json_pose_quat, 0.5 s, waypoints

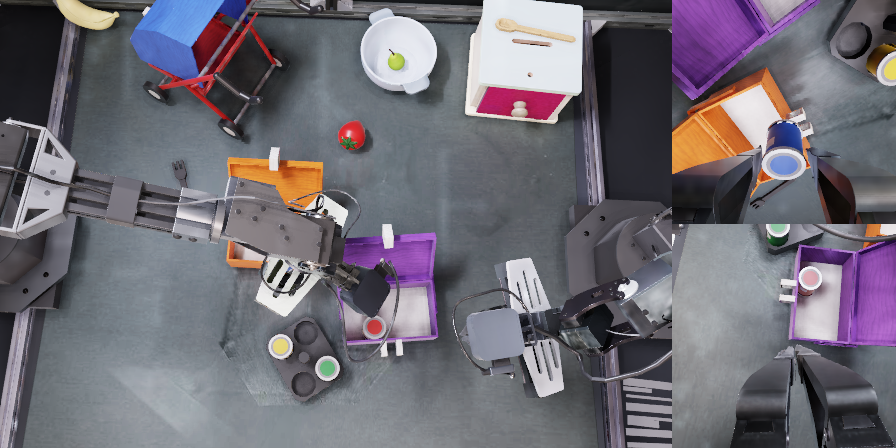R -120 -193 155, -7 57 -81, 97 24 8, 0. L -22 44 111, 11 17 -98, -89 46 -2, 33. Camera -196 -25 939, 26 0 -97, 4 -100 1
{"right": {"position": [-0.120, -0.193, 0.155], "rotation": [0.214, -0.579, -0.757, -0.216], "gripper": 0.000}, "left": {"position": [-0.022, 0.044, 0.111], "rotation": [0.092, -0.517, 0.850, 0.046], "gripper": 0.033}}

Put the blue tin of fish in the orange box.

{"right": {"position": [-0.108, -0.278, 0.165], "rotation": [0.198, -0.490, -0.842, -0.110]}, "left": {"position": [0.013, 0.061, 0.109], "rotation": [0.106, -0.150, 0.983, 0.010], "gripper": 0.000}}
